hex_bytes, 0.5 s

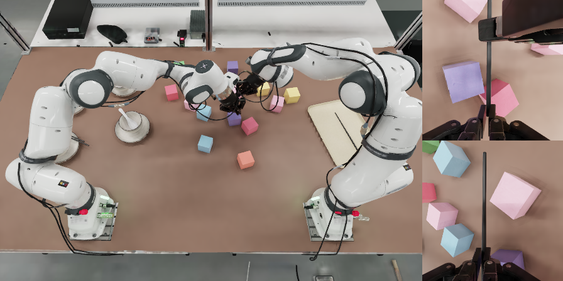R 139 987 763, -55 84 -1, 84 55 1, 6. L 135 988 658, 46 89 1, 89 -46 0, 5. Camera 1119, 0 89 45, 100 0 0

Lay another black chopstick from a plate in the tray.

8068167F27F58007FEFF58147E873B8197F67D753C
